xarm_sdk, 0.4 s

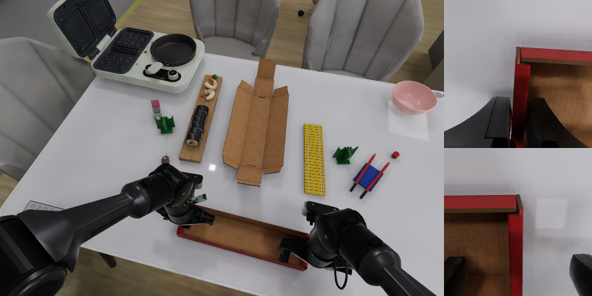R 280 -160 25, -1 0 -100, -3 -100 0, 83. L 301 142 27, 1 0 -100, -3 -100 0, 9. Camera 105 -3 695, 54 12 -83, 22 -97 0
right.set_servo_cartesian([280.5, -159.5, 25.0, 179.8, 0.4, -1.9])
right.set_gripper_position(843)
left.set_servo_cartesian([301.2, 141.9, 26.7, -179.9, -0.8, -1.9])
left.set_gripper_position(88)

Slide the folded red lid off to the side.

right.set_servo_cartesian([283.2, -158.5, 44.5, 180.0, -3.8, -2.3])
right.set_gripper_position(850)
left.set_servo_cartesian([299.3, 140.8, 26.7, -179.6, -0.2, -2.7])
left.set_gripper_position(0)
